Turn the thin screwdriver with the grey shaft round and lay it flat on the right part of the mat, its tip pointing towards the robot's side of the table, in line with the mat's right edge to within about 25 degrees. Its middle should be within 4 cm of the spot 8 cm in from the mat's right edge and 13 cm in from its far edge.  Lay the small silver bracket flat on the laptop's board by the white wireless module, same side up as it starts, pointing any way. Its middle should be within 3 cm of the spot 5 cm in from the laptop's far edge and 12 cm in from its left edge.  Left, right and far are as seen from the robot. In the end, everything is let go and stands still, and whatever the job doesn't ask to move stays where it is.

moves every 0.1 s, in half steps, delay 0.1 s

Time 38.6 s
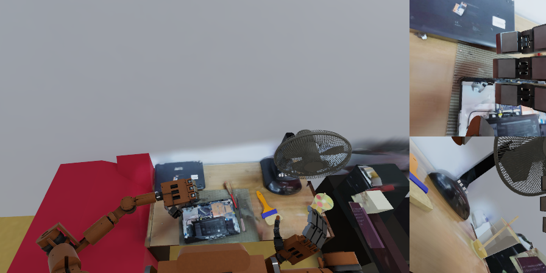C548 R605772349495536593400496496114e607770259 L466769366475597502543509590038e353734301

L474492495
L474490495
L476492495
L478494497
L480494497
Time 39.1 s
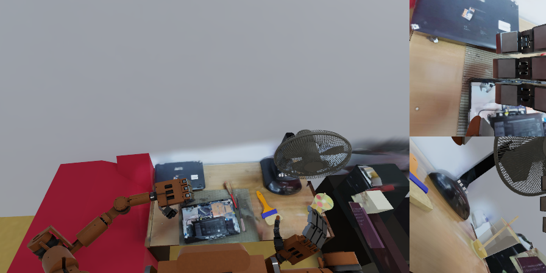C548 R605772349495536593400496496114e607770259 L459767365475597502543509590037e348732298

L482494495
L484494495
L486496497
L486496497
L488496497
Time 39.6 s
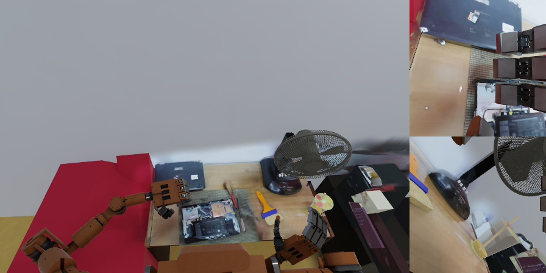C548 R605772349495536593400496496114e607770259 L455766364475597502543509590037e345730296

L490496497
L490496497
L492496498
L492498498
L492498498
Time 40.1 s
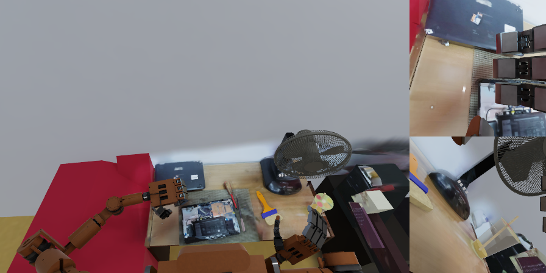C548 R605772349495536593400496496114e607770259 L452765363475597502543509590037e344729295

L494498500
L494498500
L494498498
L496498498
L496498500
